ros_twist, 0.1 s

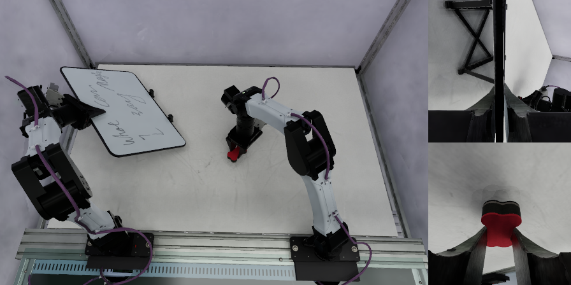R 319 -51 38, -5 -3 -100, -64 -77 5, 30. L 381 399 179, 77 -33 -54, 35 -49 80, 5. Camera -174 14 960, 50 2 -87, 2 -100 0

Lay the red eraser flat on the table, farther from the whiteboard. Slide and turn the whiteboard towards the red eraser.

right_twist: {linear: {x: 0.000, y: -0.005, z: 0.008}, angular: {x: 0.00, y: 0.00, z: 0.00}}
right_gripper: {position: 0.000}
left_twist: {linear: {x: 0.000, y: 0.000, z: 0.000}, angular: {x: 0.00, y: 0.00, z: 0.00}}
left_gripper: {position: 0.000}
